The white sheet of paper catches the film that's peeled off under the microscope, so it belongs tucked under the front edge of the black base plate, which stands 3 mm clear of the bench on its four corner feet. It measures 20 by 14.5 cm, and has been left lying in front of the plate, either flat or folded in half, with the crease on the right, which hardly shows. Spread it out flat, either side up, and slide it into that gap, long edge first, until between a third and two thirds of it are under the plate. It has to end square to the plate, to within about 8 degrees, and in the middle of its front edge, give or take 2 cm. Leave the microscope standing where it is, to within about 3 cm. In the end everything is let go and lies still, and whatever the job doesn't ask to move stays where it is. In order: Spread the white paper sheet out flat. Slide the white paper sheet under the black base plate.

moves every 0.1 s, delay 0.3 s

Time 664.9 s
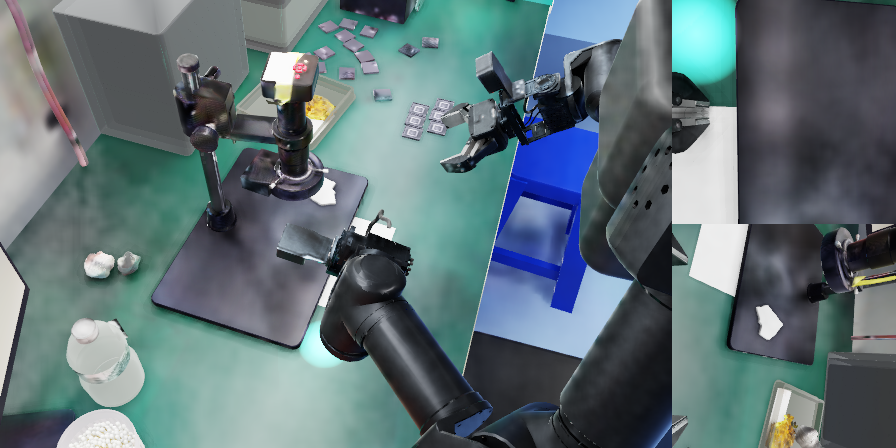C552 R542691445418556508511502599107e666632425 L501718380481596520532487594009e546651298

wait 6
L500500500500500500523
L500500500500500500523
L500500500500500500517
L500500500500500500505
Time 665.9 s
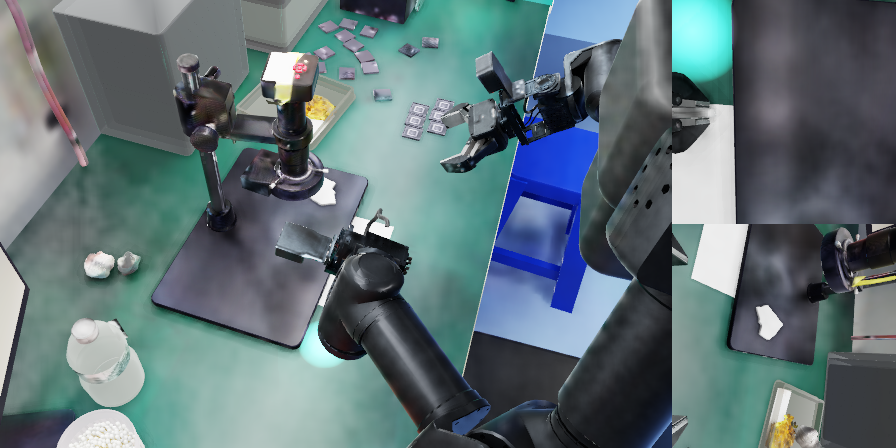C552 R542691445418556508511502599107e666632425 L501718380481596520533487594012e546651299

hold
hold
hold
L501494500500500500515
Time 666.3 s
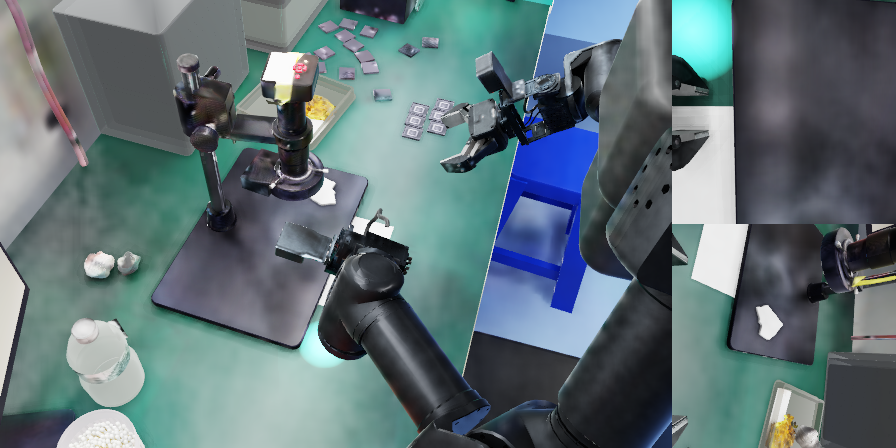C552 R542691445418556508511502599107e666632425 L501718380481596520533487594030e546651299

L501488500500500500515
L502479498500500501526
L503473495500499501519
L507472493500500500527
L510474492500500500518
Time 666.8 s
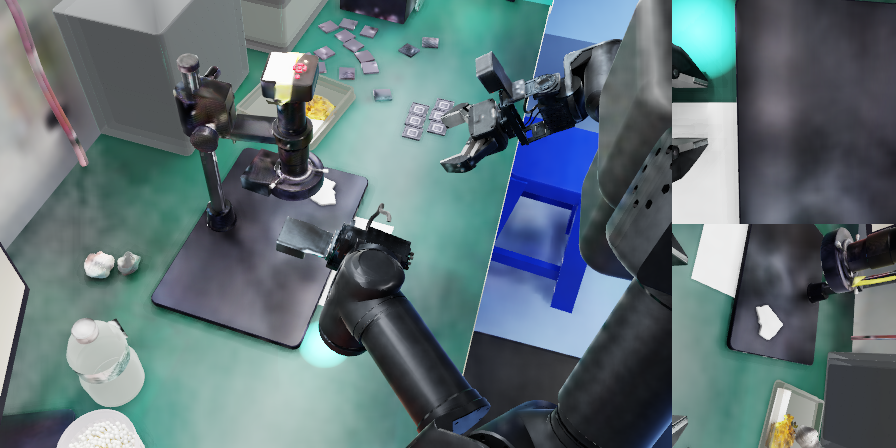C552 R542691445418556508511502599107e666632425 L502715380481596520533487593046e546651298

L512476490500500500526
L514477489500500500518
L512482490500499501526
L510488493500499501518e496490482
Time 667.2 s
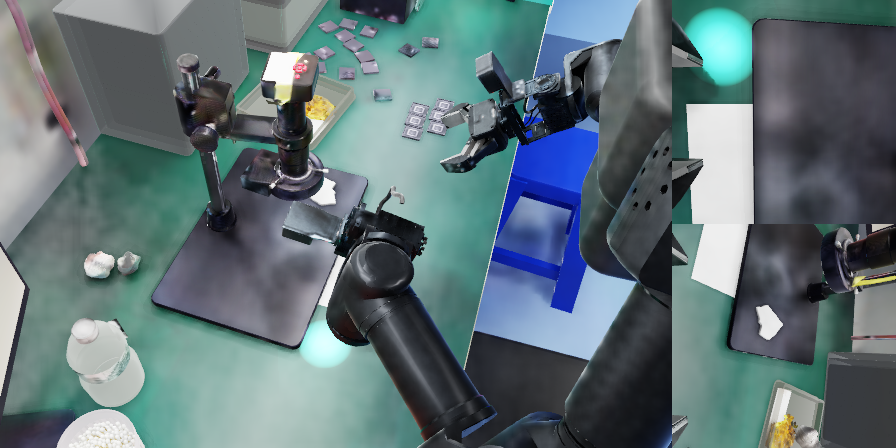C552 R542691445418556508511502599107e666632425 L506702378482596520533487593080e547650294

L506495496500500500511e493490487
L501498497
hold
hold
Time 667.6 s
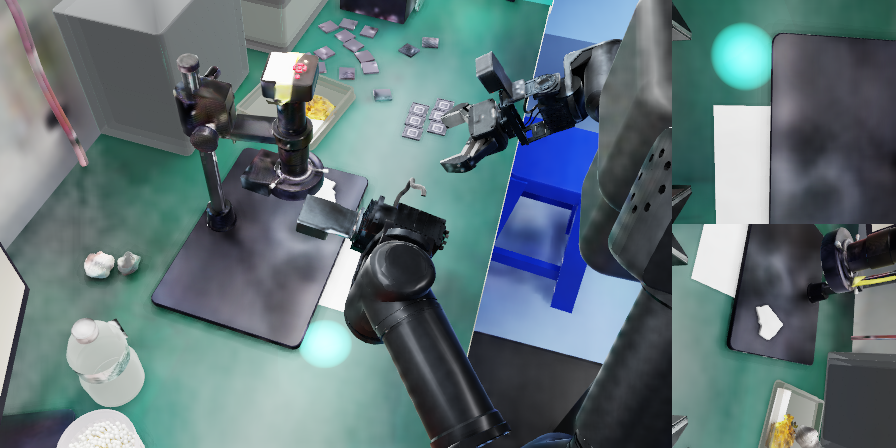C552 R542691445418556508511502599107e666632425 L510697375481596520532487594107e548648289

hold
hold
hold
hold
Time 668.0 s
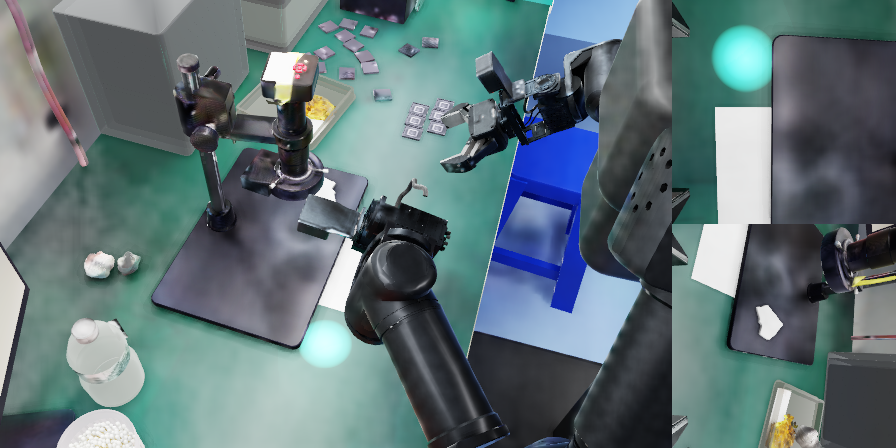C552 R542691445418556508511502599107e666632425 L510697375481596520533487594107e547647288

hold
hold
hold
hold
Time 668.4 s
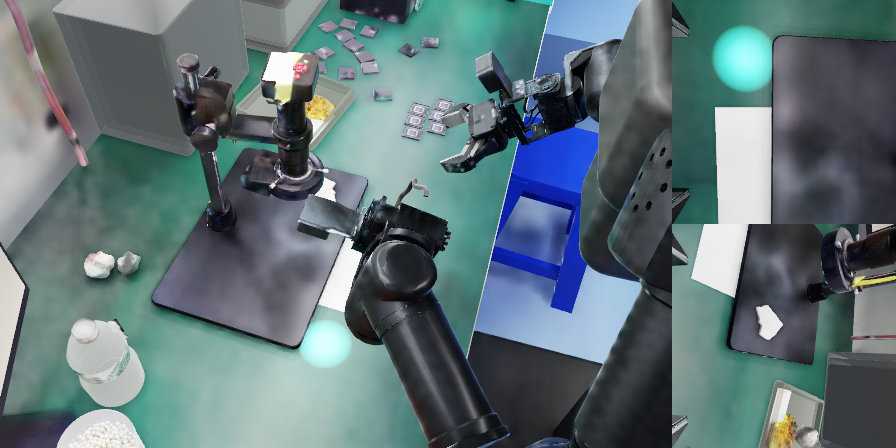C552 R542691445418556508511502599107e666632425 L510697375481596520533487594107e547647288

hold
hold
hold
hold
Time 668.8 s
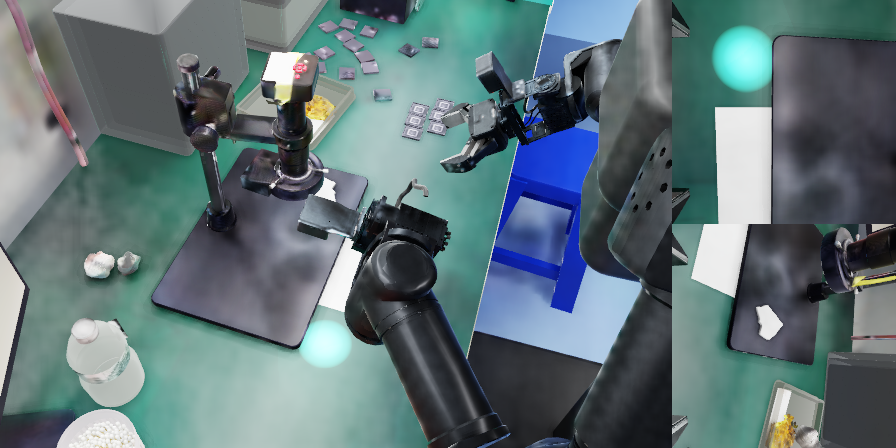C552 R542691445418556508511502599107e666632425 L510697375481596520533487594107e547647288

done
